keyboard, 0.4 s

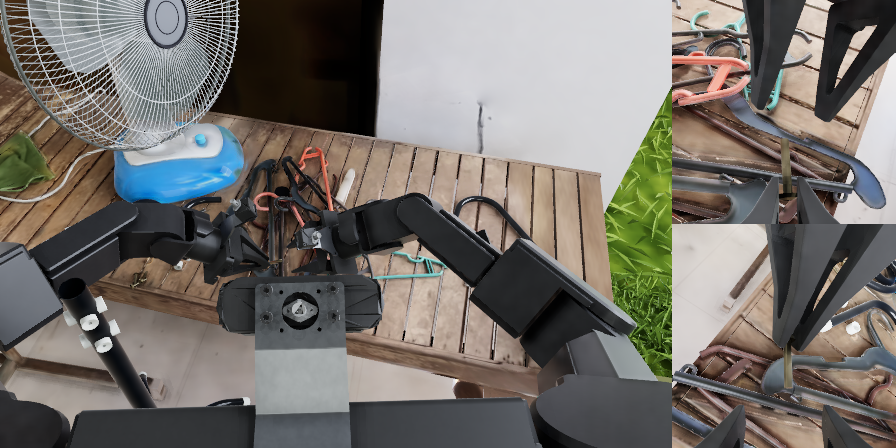R -67 698 556, -81 57 11, -21 -47 86, 38. L -124 700 550, 75 64 16, 21 1 -98, 9. Camera 802, 0 74 67, 100 0 0

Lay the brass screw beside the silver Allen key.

R> a9 f2 q1 j1 z2 L> x9
